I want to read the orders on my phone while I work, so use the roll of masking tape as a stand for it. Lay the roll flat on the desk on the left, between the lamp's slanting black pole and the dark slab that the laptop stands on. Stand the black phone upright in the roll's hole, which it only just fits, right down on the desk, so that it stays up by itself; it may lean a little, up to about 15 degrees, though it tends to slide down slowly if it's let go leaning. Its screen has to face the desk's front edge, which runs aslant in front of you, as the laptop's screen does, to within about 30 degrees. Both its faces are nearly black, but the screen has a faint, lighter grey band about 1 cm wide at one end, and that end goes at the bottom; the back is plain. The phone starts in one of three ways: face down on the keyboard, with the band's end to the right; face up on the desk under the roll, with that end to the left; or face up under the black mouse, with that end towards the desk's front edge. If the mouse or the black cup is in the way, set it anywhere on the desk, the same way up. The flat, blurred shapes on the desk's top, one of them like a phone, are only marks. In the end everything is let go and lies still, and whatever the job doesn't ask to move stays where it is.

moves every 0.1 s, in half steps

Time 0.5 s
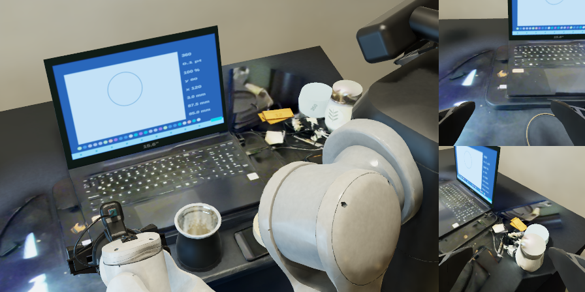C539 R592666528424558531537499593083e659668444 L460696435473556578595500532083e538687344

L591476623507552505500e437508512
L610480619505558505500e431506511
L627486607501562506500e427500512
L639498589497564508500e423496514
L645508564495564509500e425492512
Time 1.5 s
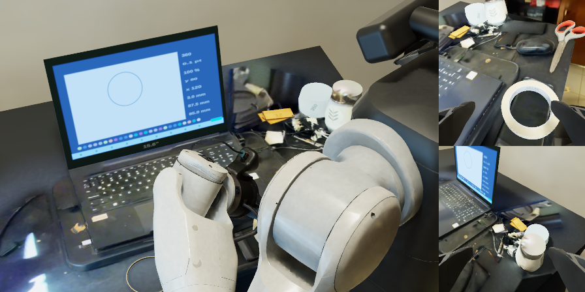C539 R592666528424558531537499593083e659668444 L524703461548567557573505432083e503682350

L565550453483536508500e456478504
L547542456485530506500e464480503
L530532464487522506500e472486504
L515520478492512503500e484492502
L505508491e494496499
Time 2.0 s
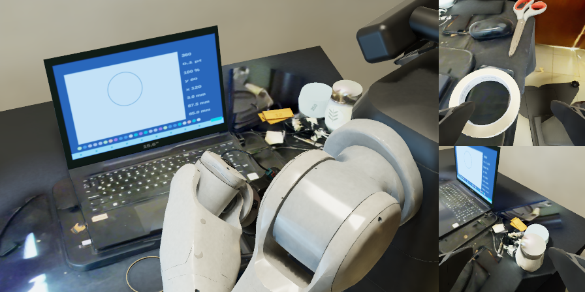C539 R592666528424558531537499593083e659668444 L534711453555574539558500418083e496679350

hold
hold
hold
hold
L507510505500500500482
L513518508500500500482
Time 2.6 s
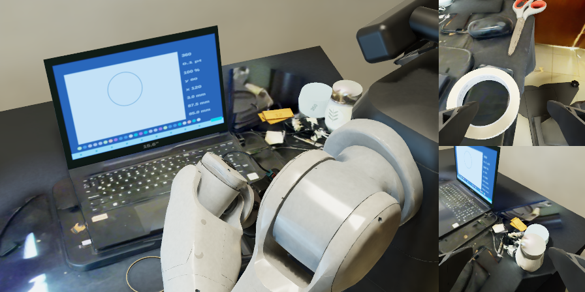C539 R592666528424558531537499593083e659668444 L534713453555574539558500418070e496679350

L517520510500500500490
L517520510500500500480
L519522510500500500481e499504510
L519522510500500500490e499504510
L511516507
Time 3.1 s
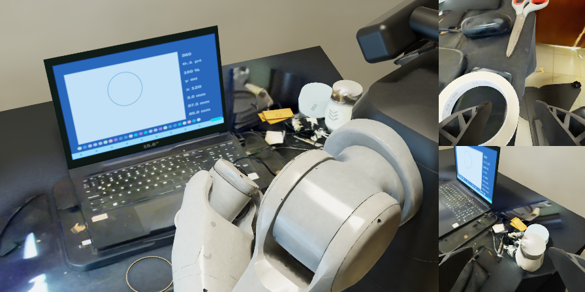C539 R592666528424558531537499593083e659668444 L538718455555574539558500418047e497680352

L509516507
L509522509
L513526508
L513526506
L506516503498500500460
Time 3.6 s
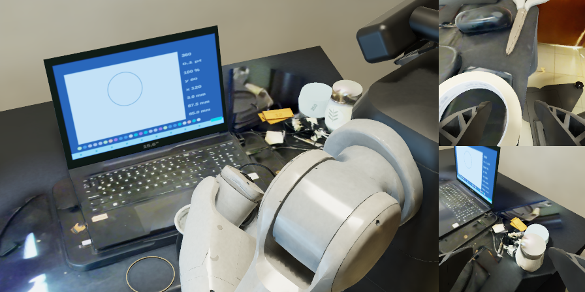C539 R592666528424558531537499593083e659668444 L541723458555574539558500418039e499682354

L502506500498500500460
L500500500500500500468
L502500500500500500486
L502500500500500500487
L500500500500500500487
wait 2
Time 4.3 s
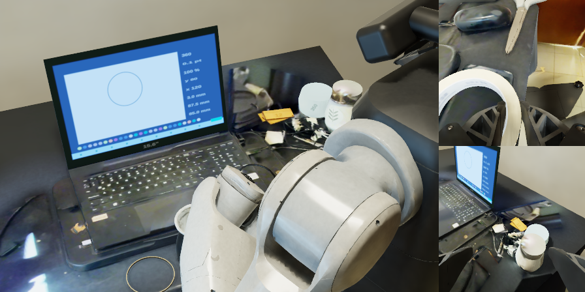C539 R592666528424558531537499593083e659668444 L541724458554575539557500418014e499682354

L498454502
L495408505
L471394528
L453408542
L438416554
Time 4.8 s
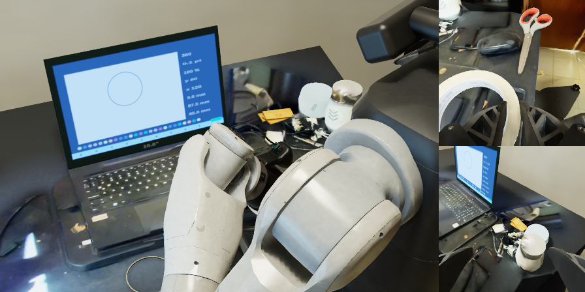C539 R592666528424558531537499593083e659668444 L537706462555574538557499418013e493680362

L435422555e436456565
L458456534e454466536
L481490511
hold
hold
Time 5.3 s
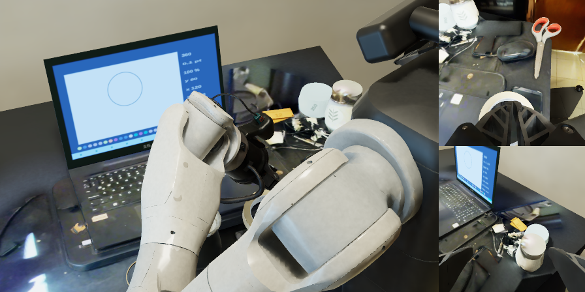C539 R592666528424558531537499593083e659668444 L529696468555574539557500418000e485675370

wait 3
L501508494504498501521
L502518488506498503521
L506524483508498503514
L504518487508498503500e505496461
L506518485506498503521e503494461
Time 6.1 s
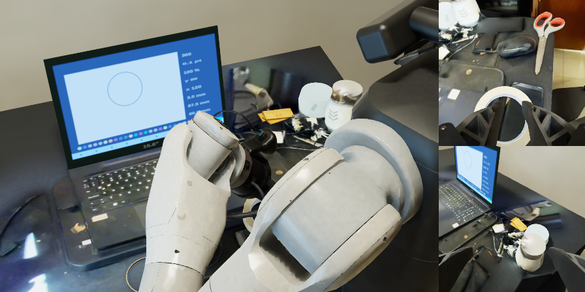C539 R592666528424558531537499593083e659668444 L529700466552573544560506420025e487676362

L506520483507498505521
L506522483508498503511
L504518485508498503500
L504516485506496503521
L504514487506498503521
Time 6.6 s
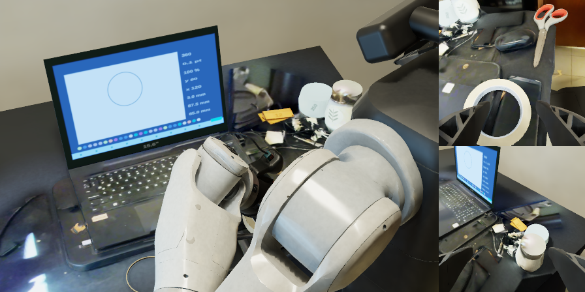C539 R592666528424558531537499593083e659668444 L530706462548572550561513422055e490675353

L503514490506498503511
L501512492
L503510492504500501500
L501508494504498501500
L501506494504498501500
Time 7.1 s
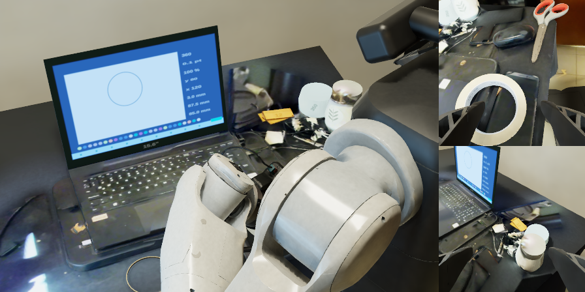C539 R592666528424558531537499593083e659668444 L531709460546571553562517424061e493675348

L501506496504500501521
L501506494504500501521
L501506494502498502512
L501506496502498502500
L501506496
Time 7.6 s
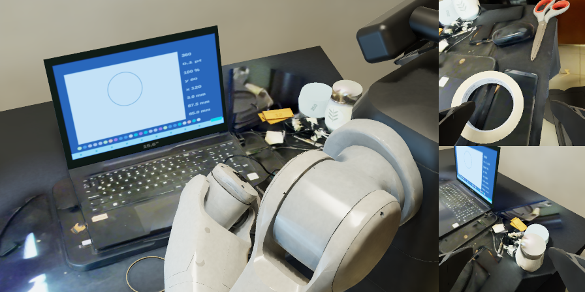C539 R592666528424558531537499593083e659668444 L531711458545570555563519425082e494674344

L501506494504500501500
L499506496
L501506496502500502500
L499506496504498501500
L501506494
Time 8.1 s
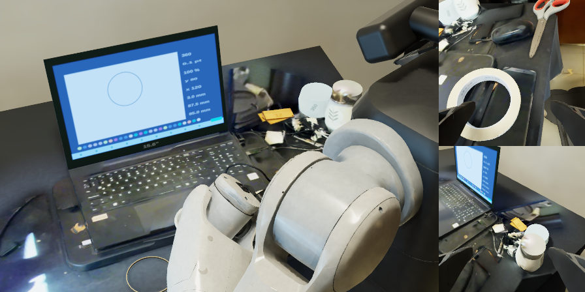C539 R592666528424558531537499593083e659668444 L531712457544569558563522426082e495673341

L501506494502500502500
L500504498
hold
hold
hold
hold
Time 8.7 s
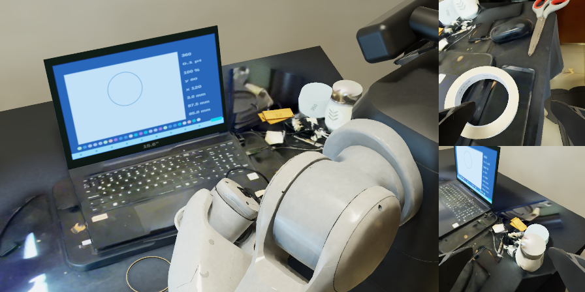C539 R592666528424558531537499593083e659668444 L531713457543569558563523426082e496673341

L507506507500500502484
L512512515498500502484
L514512518496498501475
L512514517496498501483
L514516516498500498476
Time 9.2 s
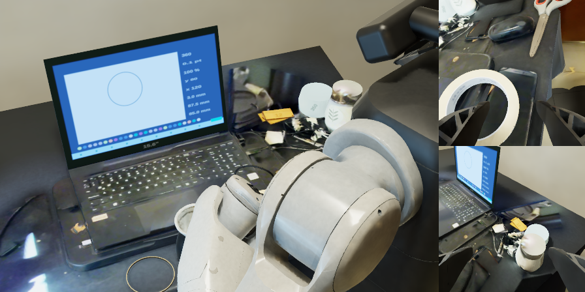C539 R592666528424558531537499593083e659668444 L534716460542570557564522426047e497676345

L512518519498500498484
L510518517498500500492
L508520513
L506524513
L506522513
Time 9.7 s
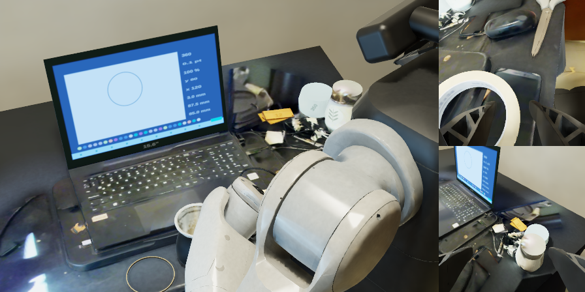C539 R592666528424558531537499593083e659668444 L537721463542571556564521426036e499679348

L503510508500500500464
L501502504500500500464
L498498502500500500479
L500498502500500500485
L500498502500500500485
L500498502500500500485
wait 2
L498458500498502500490
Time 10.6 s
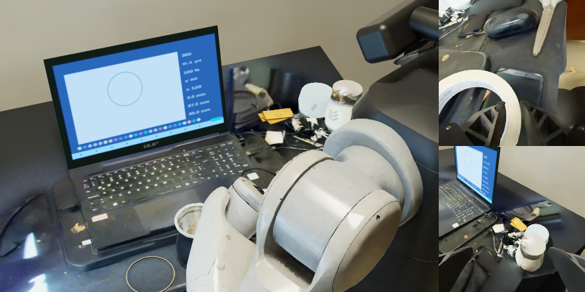C539 R592666528424558531537499593083e659668444 L537721464542572555563520425016e498680351

L494416501
L472398514491504495490
L456408516481508490490
L437412526479510493490
L433418525477510491490
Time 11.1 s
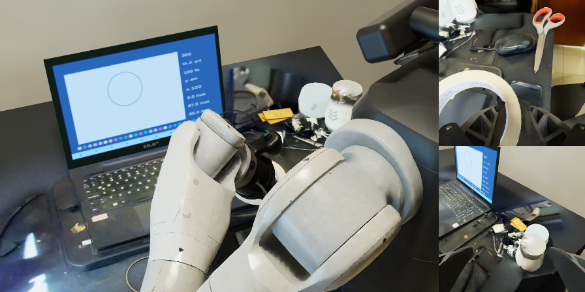C539 R592666528424558531537499593083e659668444 L528699466551576540558504419016e486675365

L456454518487504496490
L481486511
hold
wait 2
L492500503500498498490e502502498
L466500515502490500490e505504495
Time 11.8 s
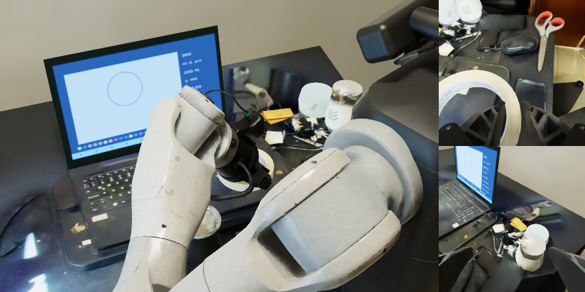C539 R592666528424558531537499593083e659668444 L523695469552577538559500419016e482672370

L429500525506478499490e511510489
L393504530506466499490e516514482
L360510524506458499490e520516479
L336516511506452499490e523518475
L319526491504448499490e525518473
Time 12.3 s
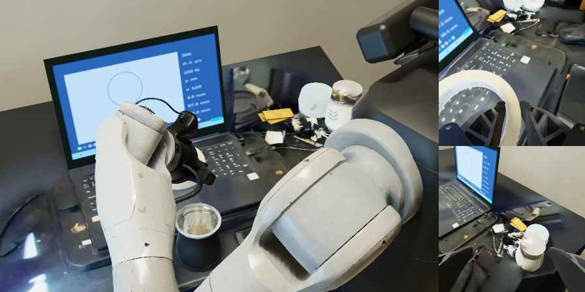C539 R592666528424558531537499593083e659668444 L494696474538574556580504440016e486675366

L312536466500446498490e527518472
L313544440498446496490e528516470
L322550418498446496490e528514468
L340554402496448497490e528514468
L367554394494456497490e527510472
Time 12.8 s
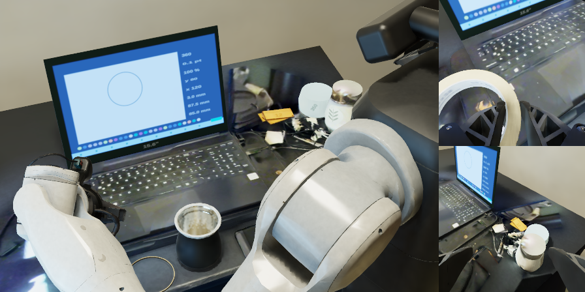C539 R592666528424558531537499593083e659668444 L445708455507575566599501488015e493679358

L394548401494464497490e523508477
L425538419496472499490e518506482
L457524449498484498490e513504488
L485510480500494500490e505502495
L498502496
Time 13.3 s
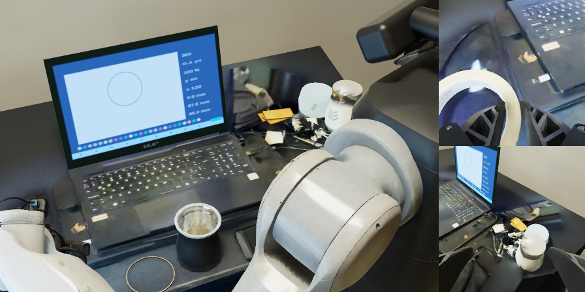C539 R592666528424558531537499593083e659668444 L431715441497577564600500505015e496681355

hold
hold
hold
L498510498
L500522500
L502532498
